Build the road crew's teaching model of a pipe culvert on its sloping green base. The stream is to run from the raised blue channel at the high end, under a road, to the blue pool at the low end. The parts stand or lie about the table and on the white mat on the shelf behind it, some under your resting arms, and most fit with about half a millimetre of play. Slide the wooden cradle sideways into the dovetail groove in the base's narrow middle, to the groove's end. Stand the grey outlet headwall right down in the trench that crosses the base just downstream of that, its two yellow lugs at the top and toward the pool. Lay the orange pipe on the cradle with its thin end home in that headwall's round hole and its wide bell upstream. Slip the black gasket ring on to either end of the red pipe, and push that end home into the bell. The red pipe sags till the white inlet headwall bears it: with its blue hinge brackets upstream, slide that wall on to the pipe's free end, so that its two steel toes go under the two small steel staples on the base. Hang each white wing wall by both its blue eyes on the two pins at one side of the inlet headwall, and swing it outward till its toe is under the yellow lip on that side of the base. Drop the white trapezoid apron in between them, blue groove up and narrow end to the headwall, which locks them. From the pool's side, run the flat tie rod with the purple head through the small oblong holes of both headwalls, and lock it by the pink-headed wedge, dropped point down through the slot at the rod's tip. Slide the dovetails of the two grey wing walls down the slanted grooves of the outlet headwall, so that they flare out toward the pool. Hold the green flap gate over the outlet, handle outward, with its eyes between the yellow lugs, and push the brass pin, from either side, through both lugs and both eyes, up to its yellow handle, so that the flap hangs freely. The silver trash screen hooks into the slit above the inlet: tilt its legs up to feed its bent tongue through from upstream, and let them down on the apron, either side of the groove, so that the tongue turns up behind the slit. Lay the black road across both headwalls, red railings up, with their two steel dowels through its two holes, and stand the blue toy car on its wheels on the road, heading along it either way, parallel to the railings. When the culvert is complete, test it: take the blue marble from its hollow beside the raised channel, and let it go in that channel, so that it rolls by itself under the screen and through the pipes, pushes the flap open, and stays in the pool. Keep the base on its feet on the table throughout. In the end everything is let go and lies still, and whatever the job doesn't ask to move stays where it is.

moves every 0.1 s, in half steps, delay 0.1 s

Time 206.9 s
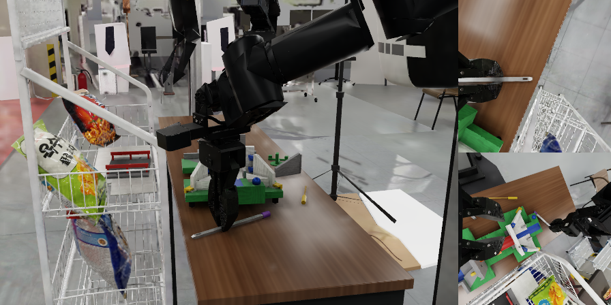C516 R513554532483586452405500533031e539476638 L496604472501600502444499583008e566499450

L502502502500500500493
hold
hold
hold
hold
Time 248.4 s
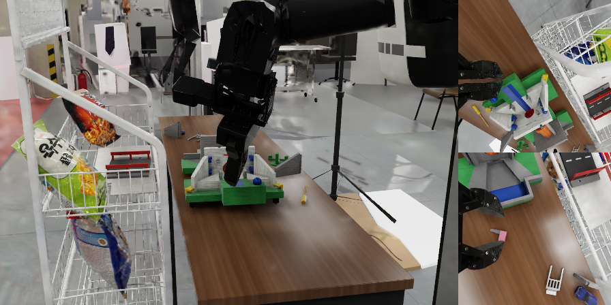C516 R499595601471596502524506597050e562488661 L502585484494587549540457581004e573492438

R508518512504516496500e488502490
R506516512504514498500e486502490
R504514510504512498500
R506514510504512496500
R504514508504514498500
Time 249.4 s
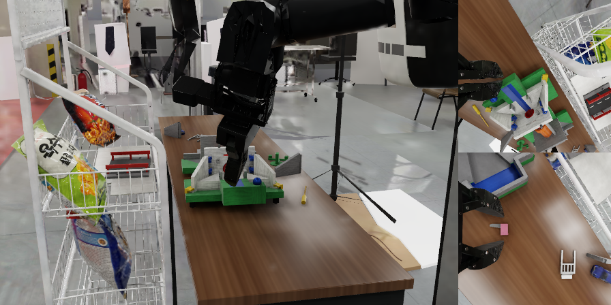C516 R501600604476596511542500591050e558490658 L502585484494587549540457581004e573492438

R502502502
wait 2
R500508502
R500512502
R498516500
R496516500
R498516500
R498508502
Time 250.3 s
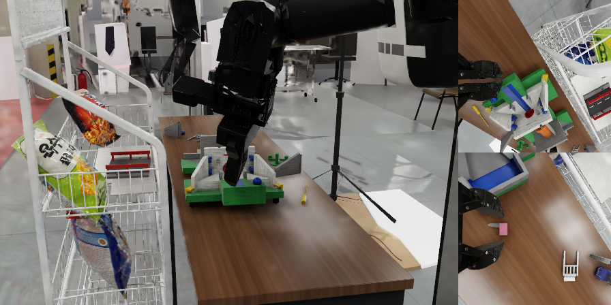C516 R501604604476596511542500591050e557492657 L502585484494587549540457581004e573492438

R500502500500500502460
R498500500500500502460
R500500498498500500466
R504504504500500498484
R504504504500500498484
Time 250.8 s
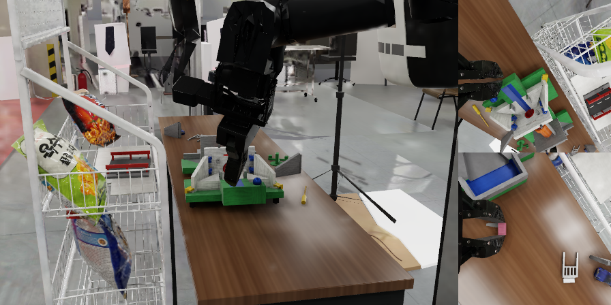C516 R500604604475596511542501591025e557492656 L502585484494587549540457581004e573492438

R504502504500500500484
R504502504
R504504504
R504502502
R504502502
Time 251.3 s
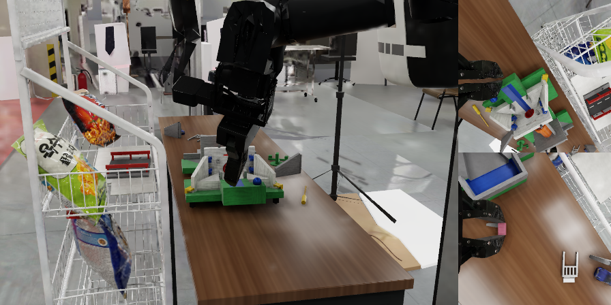C516 R500604604475596511542501591025e558491657 L502585484494587549540457581004e574492437

R502502502
R502502500
R502502500
R502502500
R502502500
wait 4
R502476492498490500490 L500490508494510510505
R502450482496480502490 L500482514488520520505
R492438468492470506490 L500474522486526524508
R488442458488464506490 L500474522486526524507
R488450458490462506490 L500474522486524524509
R486452458494462510490 L502476520486524524506
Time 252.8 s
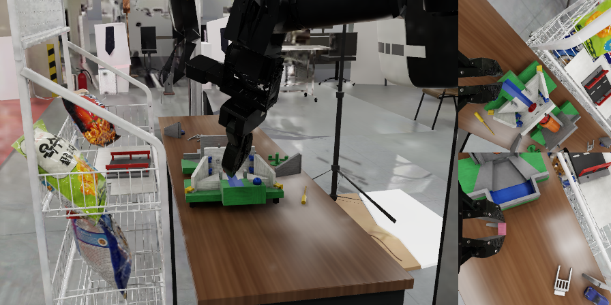C516 R503595599474596500521506598025e561487661 L502580488486590541560475576012e577490433

R488456456496462510490 L502476520486526524509
R490460456498462510490 L504476520486526524507
R488462458500462512490 L504476520486526524509
R490464456500462512490 L504476520486526524506
R490466454500462512490 L502476520486526524500
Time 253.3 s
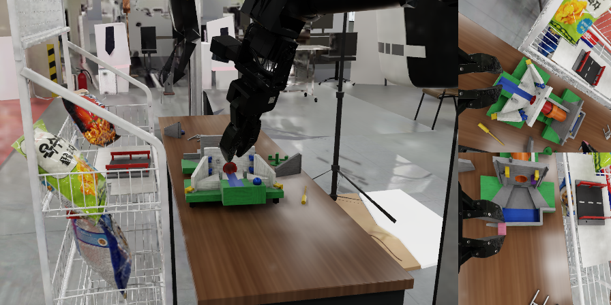C516 R502587590469594489486507599025e561484661 L502574492474591533578500562023e581487429

R490466452500462512490 L502476520486526524500
R490464454500462510490 L504478522486526520500e506496494
R490464454500460512490 L504480522486528518500e504496496
R488464454502462512490 L504478526486530518500
R494466454502462512490 L506480524486530516500
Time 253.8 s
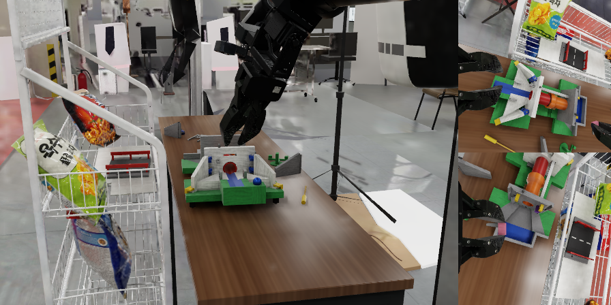C516 R502581579467592479451503587025e558481659 L501568497463589528589525538026e582484428

R490464452500460512490 L504480524486532514500
R492464456500462512490 L504482522484532514500
R490462454498462512490 L504482524484532512500
R494464454498462510490e484478488 L506482526486534512500
R492464456496462510490e486478490 L502482524488534512500
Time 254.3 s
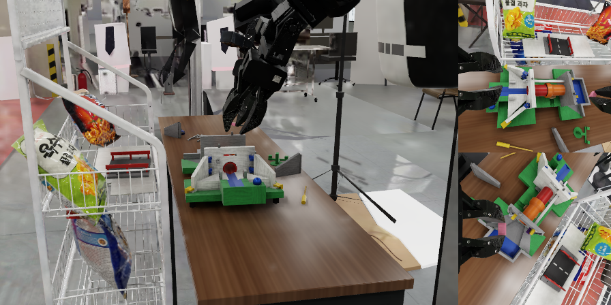C516 R502575570469590468426498567025e555479657 L502563503460588528592538510026e581479428

R494466456494460508490 L504484522488534510500
R496468460492462508490 L504482522490534510500
R496468458492462508490 L504482524492534508500e502490498
R496468458492462506490 L504482522492534508500e504494498
R494466456492462506490 L500482520494534510500
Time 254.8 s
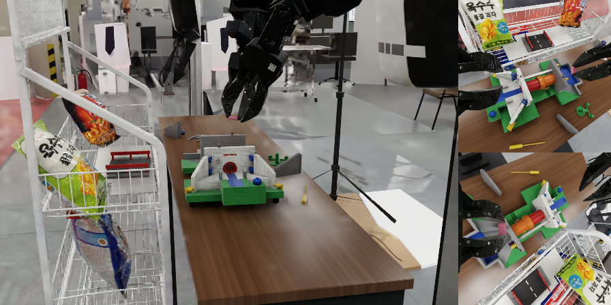C516 R503569560478586454408497538025e552476655 L502558510462586533586546478026e580474428

R492466458490464508490 L500484518498534510500
R494468458490464508490 L498486516498534508500
R494470460492462506490 L498490514500534508500
R492468460492462506490 L498490518504534510500
R490468460490464506490 L500492516506532508500
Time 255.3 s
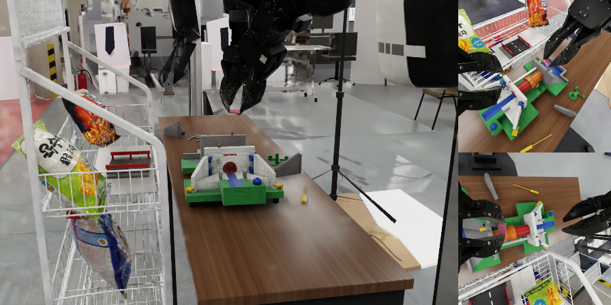C516 R503562551493581442400495505025e550475652 L503553516467583544569553452026e581473428

R494470460490464506490 L498492516508532508500
R494474462488464506490 L498494516508532508500e492520506
R494478462484466504490 L498496518508532508500e486522510
R492486468480468500490 L498494520510532510500
R492488470478470498490 L496494520510532510500
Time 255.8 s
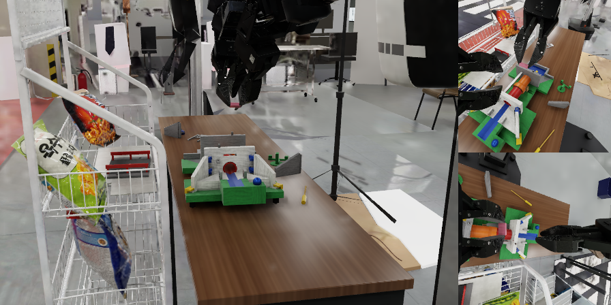C516 R504557541512574433404491473025e545476647 L504550522476577559547563438026e579475429

R490492482486484500490 L496498510504518504500
R490494482486488500490 L494498508504516504500
R496490478482482498490 L502494514506522506500
R494494480484484498490 L496496512504518506500
R492494490490492500490 L498500508502510502500
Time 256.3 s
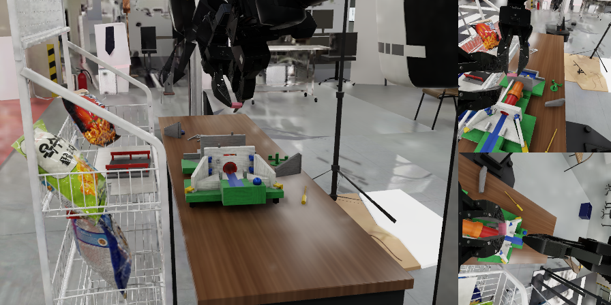C516 R504556536526563427410489458025e541482641 L504549526485572568529569433026e574477434

R494496490492492500490 L498502502
R496500486490490500490
R494504484488490500490
R494504488490492500490
R494498492494496500490
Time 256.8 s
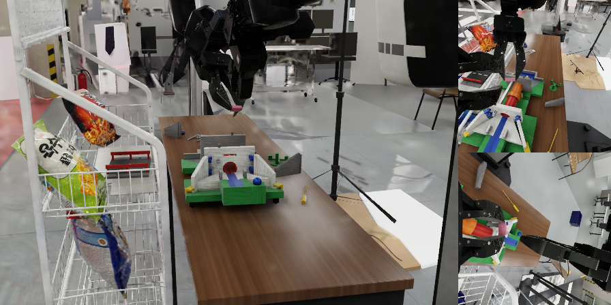C516 R504558534533556424414486452025e538487636 L503548526487572568527569433026e573477435

R494492494
R496490494
R498490494
R498490494
R498492494
R498494496
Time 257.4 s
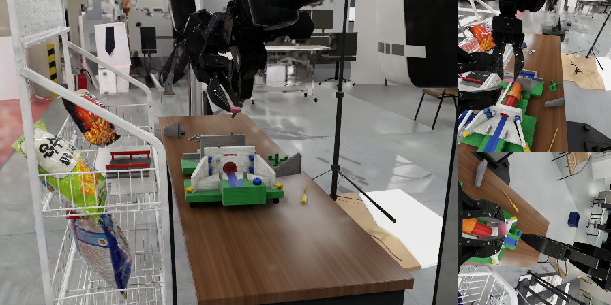C516 R503558533534555424414486451025e538489634 L503549526487572569527569433026e572477435

R498496498
hold
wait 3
L498514510
L496526520502502502500
L500522516
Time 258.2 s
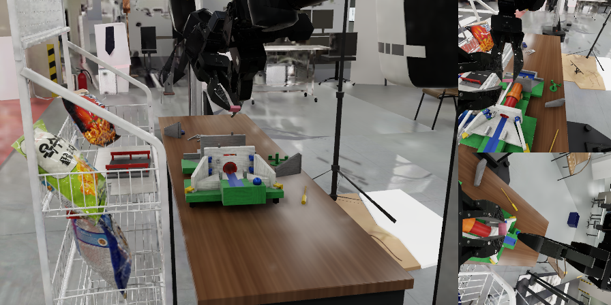C516 R503557533534555424414485451025e538489634 L503550528487571569526570433026e572478436

L500520512
L498518514
L498520516502500500500
L498514508
L500512504
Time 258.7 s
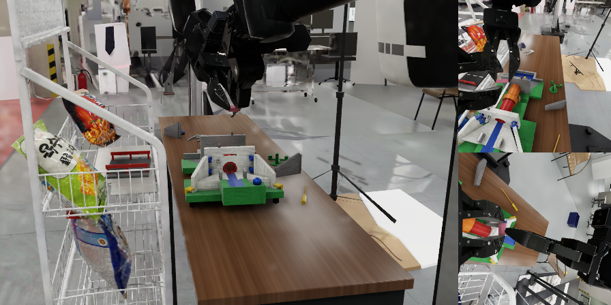C516 R503557533534555424414485451025e538489634 L502554532487570570525571434026e570481438

L498512506
L498512508
L498512508
L500514508
L500512506
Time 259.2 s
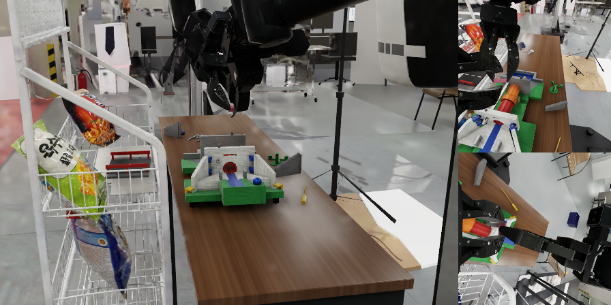C516 R503557533534555424414485451025e538489634 L502557534487570570525571434026e569482440

L500508502498500500475
L498504500500500500475
L500502498500500500483
L500500500500500500494
L500500500500500500494
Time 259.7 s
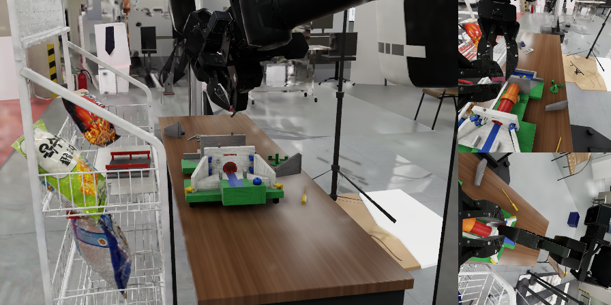C516 R503557533534555424414485451025e538489634 L502558534487570570525571434007e569483440

L500500500500500500494
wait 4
R502500500500500500514
R502500500500500500514
R500498500500500500512
R496500502500500500505
hold
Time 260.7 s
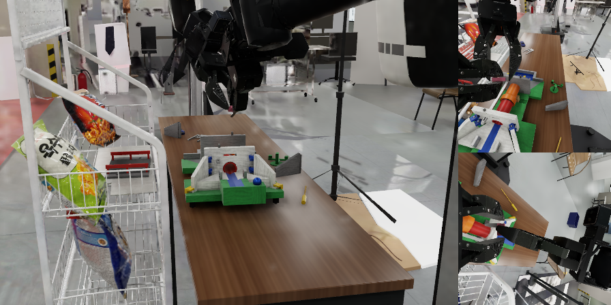C516 R503557533534555424414485451037e538489634 L502558534487570570525571434007e569483440

hold
hold
hold
R486476534
R470450568
R466460552
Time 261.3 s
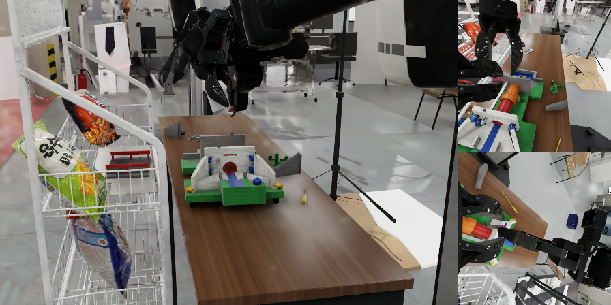C516 R502554537536554424415486450037e538488635 L502558534487570570525571434007e569483441

R484486516
hold
hold
hold
R490502528508500506484 L498496496498492496494
R476502556514500512484 L496490492496484490494
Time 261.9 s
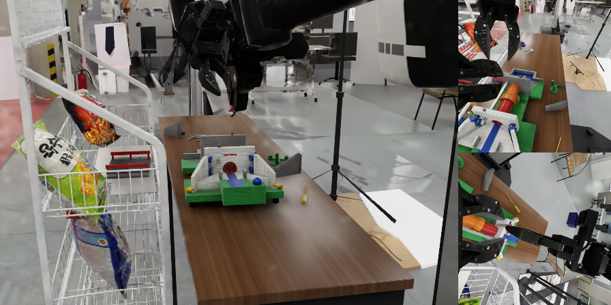C516 R499551542534556424415485450036e539486638 L502558534486570570527570434007e569482440

R466498570514500514487 L498486490496484488494
R466506568516500516495 L496492488496482488494
R466514568518500516500 L494500486494480488494
R466512566520500514500 L498504488494480486494
R468516568520500514500 L498502490496480486494
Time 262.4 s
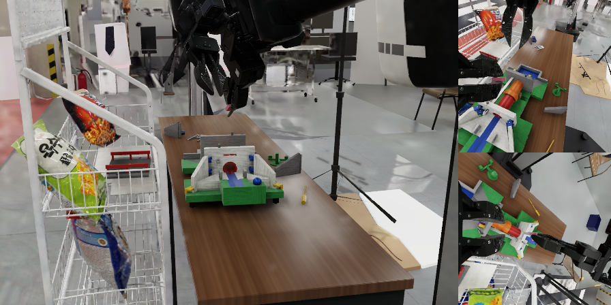C516 R492553558527570434417482447022e541482642 L500557531483575564545563437008e571481438

R466518568520500516500 L496502488496480486494
R470520564520500514500 L496502486496482488494
R470518560520500514500 L496502488496480488494
R468520564522498514500 L496504488494478486494
R470518562520500514500 L496502490494482488494
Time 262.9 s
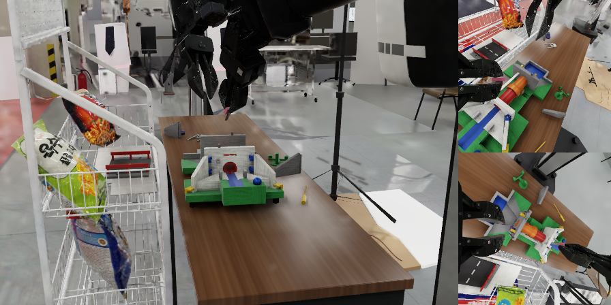C516 R484559574518584448421481442022e542479644 L499558528481580557564554446007e571480437

R470518560520500514500 L494500490496482488494e500506500
R470520564520500514500 L494500490496480486494e500506500
R472518560518500514500 L496500494498480486494
R470518562520500514500 L496502492496482488494
R468520564522498514500 L496502492494480488494
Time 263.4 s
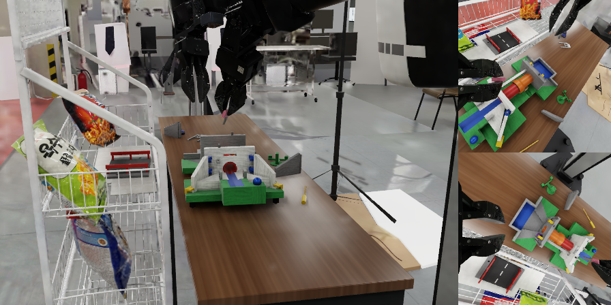C516 R476565591507594466424483437022e543476645 L498559524482585549581542458007e571479437

R470518558518498514500 L494500492496482488494
R472518558518500514500 L496498494496482488494
R470520564520500514500 L492500488496478486494
R472518560520500514500 L494498492496482488494
R472518560520500514500 L492498492496482488494
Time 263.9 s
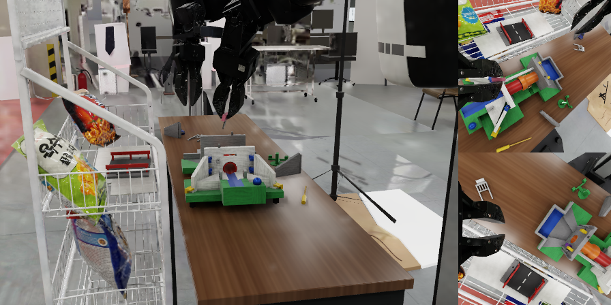C516 R469569605496598482427485434022e544475646 L497560522484589543591530471007e569478439

R472520562520498514500 L490500490494478488494
R474520558520498512500 L490498490496480488494
R474520562520500514500 L492498492496482488494
R470518562520498516500 L488500486494478488494
R476518558518498512500e498494498 L490500492496480488494e488508516
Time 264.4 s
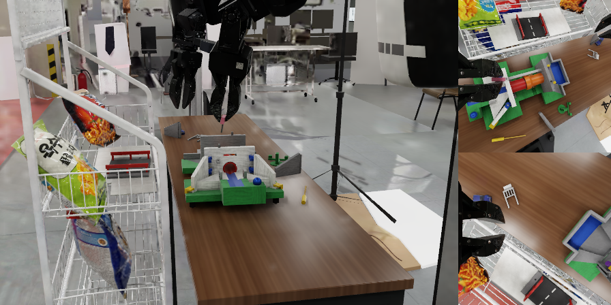C516 R462574621483599500429488430022e544475647 L496561519488592536598518487007e566477443

R474520558518500512500 L490500492496480488494e488510518
R470522564522498514500 L492504490496480488494
R472522564522498514500 L494504492496480488494
R476528562520500512500 L492516492496482488494
R474530562518500510500 L494526494498484490494
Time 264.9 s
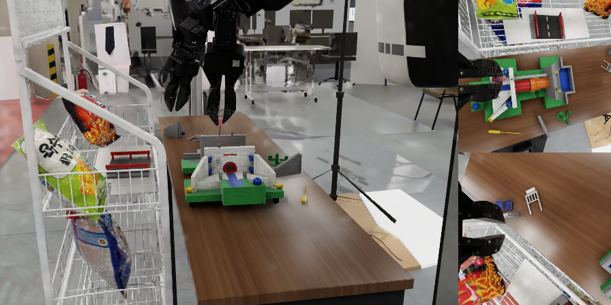C516 R455580636472594517432493427022e544476646 L494562516493595530600506504007e563478448

R476532558518498510500 L496532492498486490494
R484520540512500506500 L496522494498490494494
R490518530508500504500 L498520498
R486516530506500504500 L500524500
R490520530508500502500 L500524502
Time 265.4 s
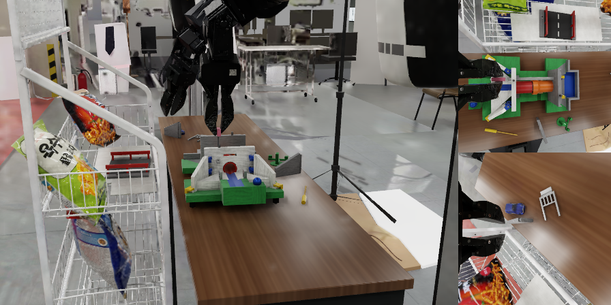C516 R450585646465590527433496426022e542479643 L494568515495596528599501513007e561480452

R490516526508500502500 L500520502
R492512518 L498516500
R494510518504500502500 L498514498
R494508516 L498512498
R494508514504498502500 L500512500
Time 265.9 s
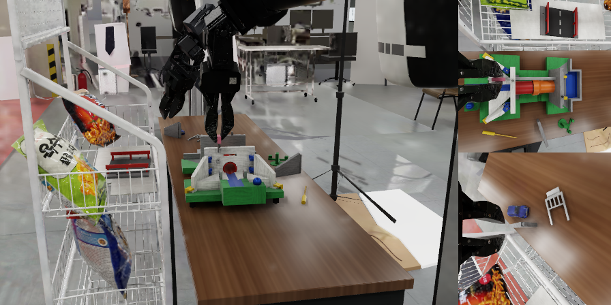C516 R448589651464588531433499426022e540482641 L494572516496596528599501513007e561483453

R494508514 L500512500
R494510514504500502500 L500512500
R496504508 L498508498
R498500504 L498504498
hold
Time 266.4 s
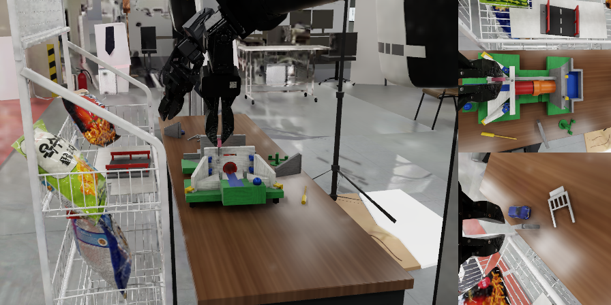C516 R447591654463587533433500426022e540484639 L494574516496596528599501513007e560484453

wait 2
L500504504
L500508506
L502510508
L500510506
L500508506
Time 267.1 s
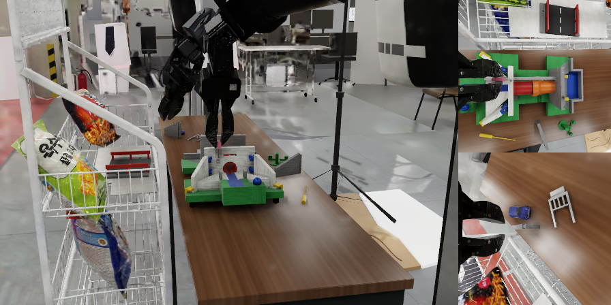C516 R447590654463587533433500426022e540484639 L494575517495596528599501512008e560485454

L500506504
L500504502
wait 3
L498502500
hold
L500504500
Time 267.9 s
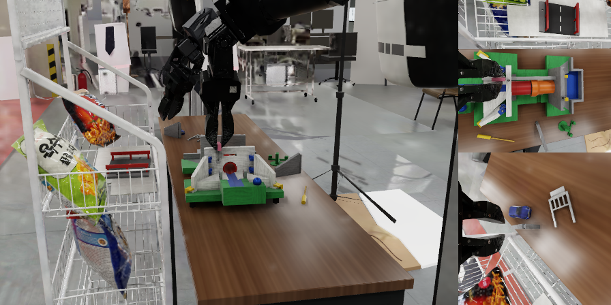C516 R447590654463587533433500426022e540484639 L494576518495596528599501513008e560485455

L500504500
L500504500
L500504500
L500506498
L500504500
L500504500
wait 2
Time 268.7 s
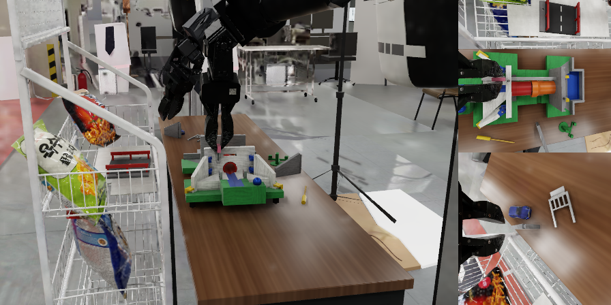C516 R447590654463587533433500426022e540484639 L494577518495596528599501513008e560486455

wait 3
L500506500
L500510500
L500512500
L500510500502500500494
L500510500
L500512498
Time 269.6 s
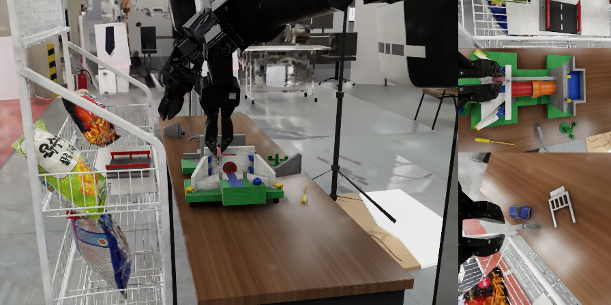C516 R447590654463587533433500426022e540484639 L493580518495596529599501512008e560487455

L500512498
L500512498
L500506498
L500504498
L500504498
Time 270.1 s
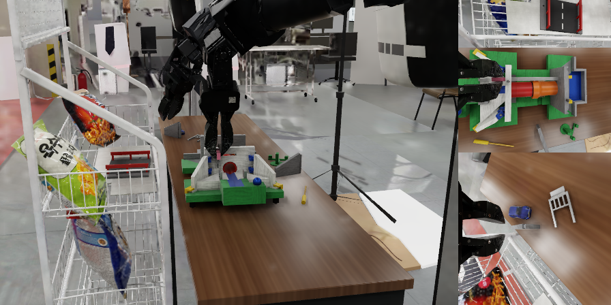C516 R447590654463587533433500426022e540484639 L493581518495595529599501513008e560488455

L500504498
L502504498
L502504498
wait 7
R500518500
R500532500
R504538498
R502522498
R502518498
R500518496
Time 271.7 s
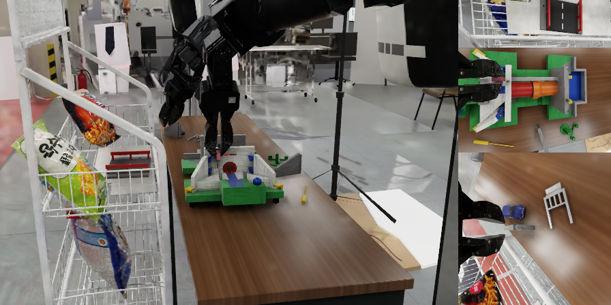C516 R447596654463587533433500425022e539488637 L493581518495595529599501513008e560488455

R502520496
R500516498
R500516498
R500518496
R502516496
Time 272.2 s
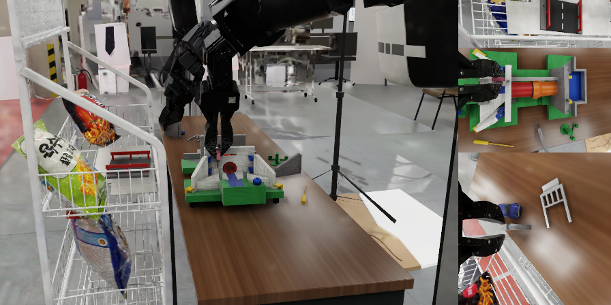C516 R447600655463587533433500426022e538490634 L493581518495595529599501513008e560488455

R502510496498500500478
R500504496498500500478
R500502496500500500486
R502502498500500500492
R502504496500500500493
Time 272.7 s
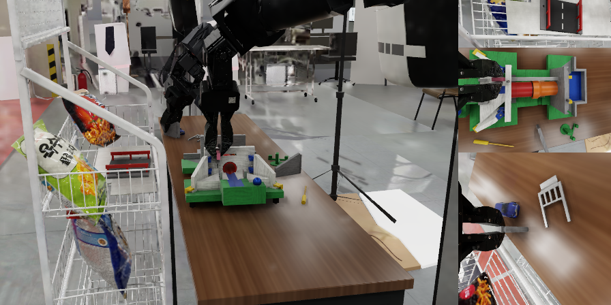C516 R447601654462587533433499426009e538492634 L493581518495595529599501513008e560488455

R502502498500500498493
hold
hold
hold
hold
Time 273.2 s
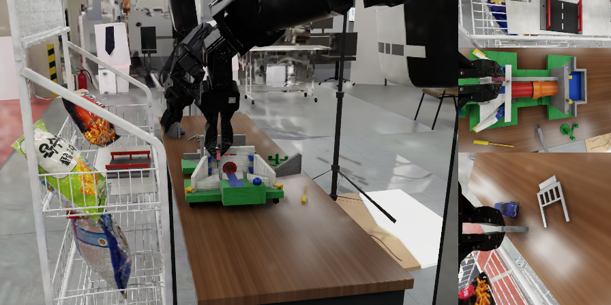C516 R447601654463587533433500426009e538492633 L493581518495595529599501513008e560488455

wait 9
L502502500500500500514
L502502500500500500513
L502502498500500500511
hold
hold
hold
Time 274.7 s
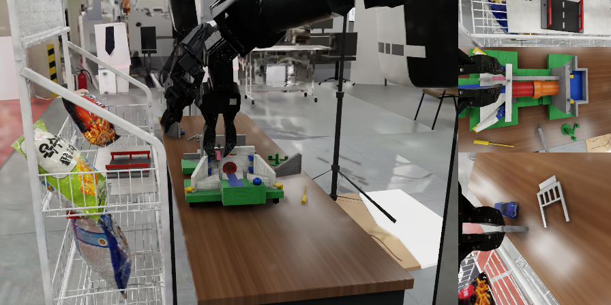C516 R447601654463587533433500426009e538491634 L494582517495596529599501513019e561488455

hold
R506476478 L500478494
R512450456 L500456488
R510444438498500502493 L506450476502500500500
R514456432496502502493 L516456468504498500500
R518466432 L524464462
R514466434 L530468456506498502500
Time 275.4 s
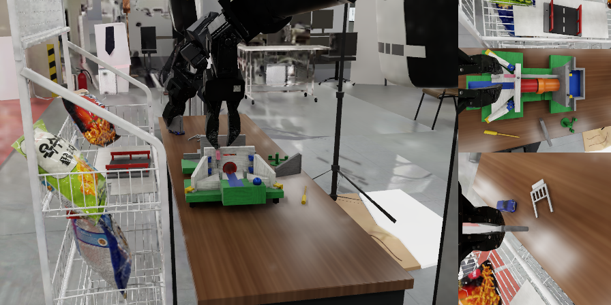C516 R451592642464587533432500427009e540483639 L496574512496595530599500513019e564484448

R514468434498502502493 L536474450508498502500
R516468434 L538480442506496502500
R516470434 L540486448506496502500
R516470432498502500493 L540492446508496502500e560510444
R516472432 L542498444508496500500e564512446
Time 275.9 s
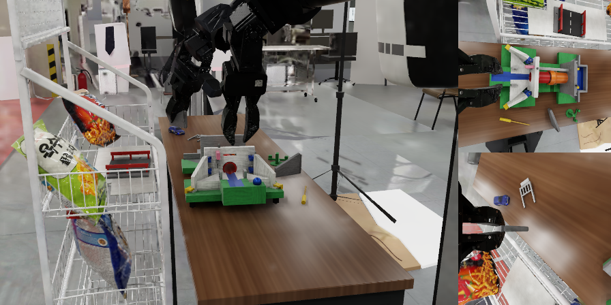C516 R456585624465588533431499428009e539479639 L506568497492593536599502517019e578482432

R514472430498502502493 L544510446508496500500
R516474430 L544516446506498500500
R516476430498502500493 L544522444506498500500
R516478432 L528516468
R516478432498504502493 L512508488
